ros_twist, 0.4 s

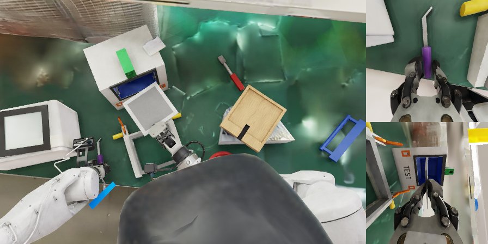R 372 22 152, 92 40 0, 0 0 100, 4. L 329 260 18, 28 -6 -96, -20 -98 0, 22. Camera 179 -8 1038, 19 -7 -98, -34 -94 0

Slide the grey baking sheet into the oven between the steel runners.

right_twist: {linear: {x: 0.038, y: 0.034, z: 0.002}, angular: {x: 0.01, y: -0.02, z: -0.28}}
right_gripper: {position: 0.000}
left_twist: {linear: {x: -0.008, y: 0.001, z: 0.024}, angular: {x: 0.00, y: 0.00, z: 0.00}}
left_gripper: {position: 0.038}
